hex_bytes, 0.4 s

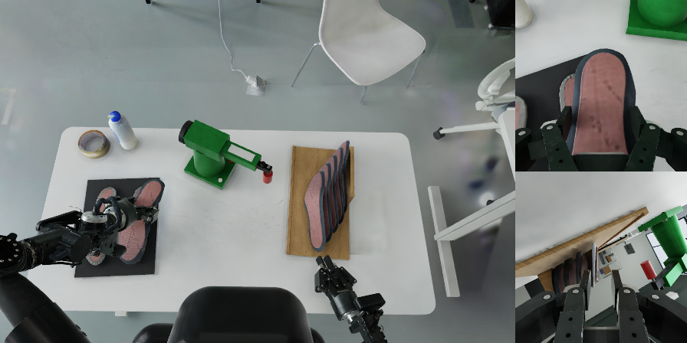R 214 1121 207, -32 29 90, -87 -45 -17, 25. L -315 1091 365, 17 84 52, 95 0 -32, 68. Camera 1179, 2 92 40, 100 -2 0

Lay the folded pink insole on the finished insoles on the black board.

8027AE84C8547B47B6B3F79F70C8558FD78D68666F
